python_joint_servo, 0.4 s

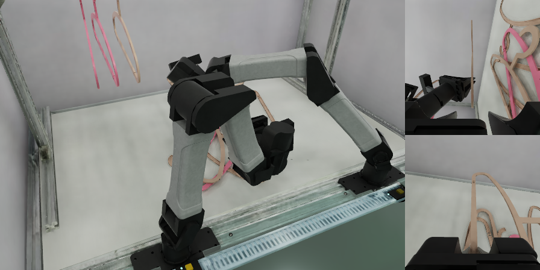R joints 57 137 127 -42 50 34, 401 99 120, 86 -9 -50, -1 -99 16, 12. L joints -80 99 29 59 -78 72, 218 73 132, 100 -3 -4, -4 -13 -99, 57. Camera -414 422 629, 75 -33 -58, -41 -91 0
right.servo_j([0.998, 2.385, 2.211, -0.740, 0.881, 0.597])
right.gripper.move(0.012)
left.servo_j([-1.393, 1.721, 0.508, 1.026, -1.364, 1.253])
left.gripper.move(0.057)

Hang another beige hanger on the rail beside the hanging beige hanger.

right.gripper.move(0.000)
left.servo_j([-1.308, 1.800, 0.549, 1.141, -1.302, 1.343])
left.gripper.move(0.058)
